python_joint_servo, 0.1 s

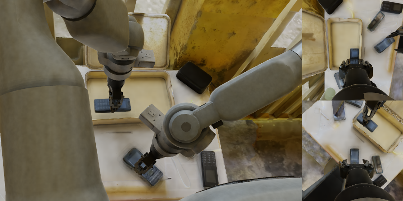R joints -155 -78 85 115 144 -18 54, 285 25 55, 11 9 -99, 67 -74 1, 80. L joints 137 81 -55 -86 -82 27 29, 474 109 65, -1 0 -100, -100 -2 1, 47. Camera 5 206 861, 50 -23 -83, -13 -97 19
right.servo_j([-2.699, -1.367, 1.477, 2.014, 2.516, -0.314, 0.937])
right.gripper.move(0.080)
left.servo_j([2.386, 1.413, -0.957, -1.505, -1.427, 0.469, 0.504])
left.gripper.move(0.047)

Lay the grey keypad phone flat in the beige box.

right.servo_j([-2.705, -1.371, 1.480, 2.011, 2.514, -0.314, 0.938])
left.servo_j([2.387, 1.412, -0.961, -1.499, -1.426, 0.471, 0.506])
left.gripper.move(0.035)
